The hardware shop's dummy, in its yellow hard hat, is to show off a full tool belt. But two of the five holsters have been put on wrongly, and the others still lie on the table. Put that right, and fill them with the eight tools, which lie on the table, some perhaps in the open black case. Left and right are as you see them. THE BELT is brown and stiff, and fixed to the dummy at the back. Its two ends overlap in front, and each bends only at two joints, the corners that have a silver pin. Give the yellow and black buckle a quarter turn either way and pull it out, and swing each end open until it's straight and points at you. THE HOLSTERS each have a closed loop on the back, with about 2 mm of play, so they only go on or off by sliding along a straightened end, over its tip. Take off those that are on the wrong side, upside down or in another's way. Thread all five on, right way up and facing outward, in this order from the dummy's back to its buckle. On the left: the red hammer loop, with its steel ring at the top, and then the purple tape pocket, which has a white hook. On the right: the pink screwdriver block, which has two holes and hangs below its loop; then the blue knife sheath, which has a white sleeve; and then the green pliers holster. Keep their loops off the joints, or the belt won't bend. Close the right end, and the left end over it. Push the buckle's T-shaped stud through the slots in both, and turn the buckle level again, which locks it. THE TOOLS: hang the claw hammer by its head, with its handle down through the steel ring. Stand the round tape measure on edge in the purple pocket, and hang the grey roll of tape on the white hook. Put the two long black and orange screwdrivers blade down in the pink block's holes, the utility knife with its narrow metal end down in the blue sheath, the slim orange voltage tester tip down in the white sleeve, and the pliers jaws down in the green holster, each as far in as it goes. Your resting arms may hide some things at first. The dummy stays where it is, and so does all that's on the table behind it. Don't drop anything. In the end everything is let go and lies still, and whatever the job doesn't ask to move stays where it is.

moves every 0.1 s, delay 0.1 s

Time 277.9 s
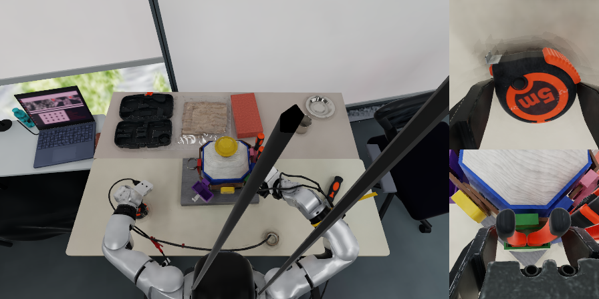C561 R527693334446568550567499574055e578665277 L424738320500600502586501448063e434678280

L499491498
L499498498
L498498500
L498498500
L498498500
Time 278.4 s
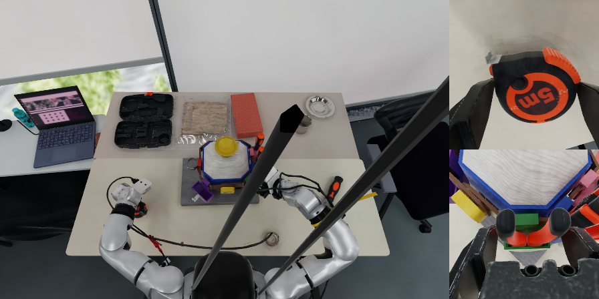C561 R527693334446568550567499574055e578665277 L424735319500600502586501448063e433675279

L499498501
hold
hold
hold
hold
